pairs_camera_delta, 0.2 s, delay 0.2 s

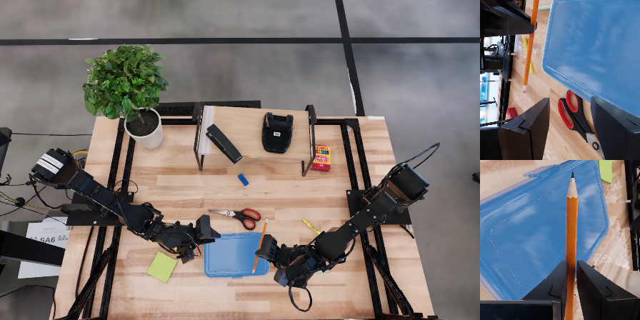R 63 293 909, -77 13 62, -56 -59 -58, 6. L -81 242 912, 83 23 51, -54 54 65, 29. Camera 1051, 1 -42 -91

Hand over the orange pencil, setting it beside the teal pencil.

R: position x=+23 y=+5 z=+5 rotation rx=-4.7 ry=+7.2 rz=+4.6 grip=-6 | L: position x=-25 y=+8 z=+5 rotation rx=-5.5 ry=-3.8 rz=-1.5 grip=+1
